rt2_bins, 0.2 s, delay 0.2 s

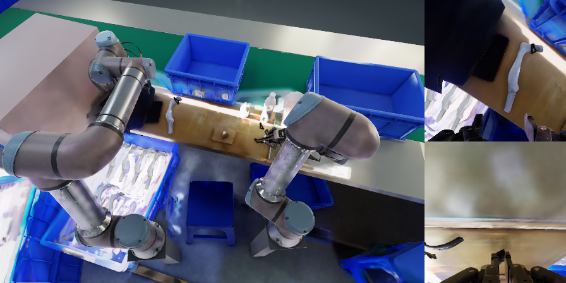R 465 -291 23, 23 74 -63, -96 29 0, 10. L 615 313 276, 4 -17 -98, 25 -95 17, 56. Camera -180 22 1066, 53 -3 -85, -7 -100 -1

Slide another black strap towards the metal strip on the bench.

0 130 129 128 127 129 156 225 128 128 128 128 128 128 92
